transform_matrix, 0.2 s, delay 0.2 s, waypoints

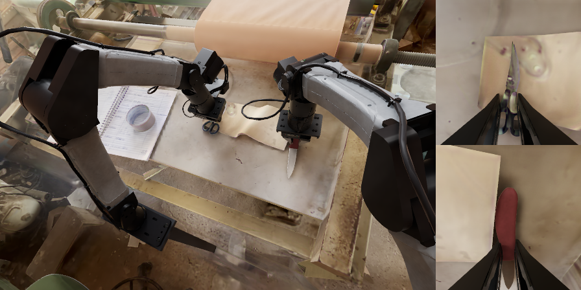R 366 -7 13, -1 -1 -100, 11 -99 1, 20. L 373 252 15, 22 -1 -98, -2 -100 1, 26. Camera 30 -38 571, 38 36 -85, 41 -89 -20
right matrix: 0.994 0.107 -0.008 0.366 0.107 -0.994 -0.006 -0.007 -0.009 0.006 -1.000 0.013; gripper: 0.020
left matrix: 0.975 -0.016 0.222 0.373 -0.013 -1.000 -0.011 0.252 0.222 0.007 -0.975 0.015; gripper: 0.026

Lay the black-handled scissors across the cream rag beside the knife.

right matrix: 0.994 0.105 -0.008 0.366 0.105 -0.994 -0.012 -0.007 -0.009 0.011 -1.000 0.013; gripper: 0.014
left matrix: 0.973 -0.013 0.231 0.376 -0.011 -1.000 -0.011 0.251 0.231 0.008 -0.973 0.017; gripper: 0.020
